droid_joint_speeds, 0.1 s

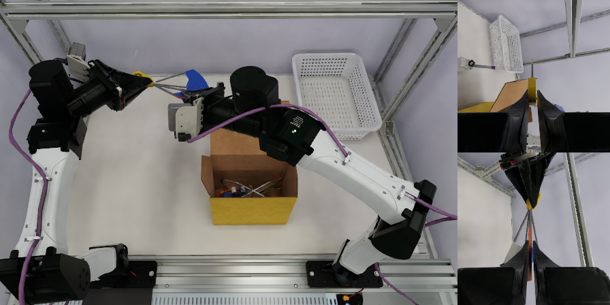R joints 57 90 99 -20 -7 -62, 276 97 444, 42 89 -17, 51 -8 86, 3. L joints 5 68 74 -16 43 -65, 342 196 417, 78 -61 -13, -10 -33 94, 8. Camera -167 1 954, 51 1 -86, 0 -100 -1

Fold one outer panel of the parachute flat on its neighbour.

[-0.51, 0.10, -0.01, 0.20, -1.05, 0.19, 1.00, 0.02, -0.03, -0.13, 0.24, 0.05, -0.05, 1.00]
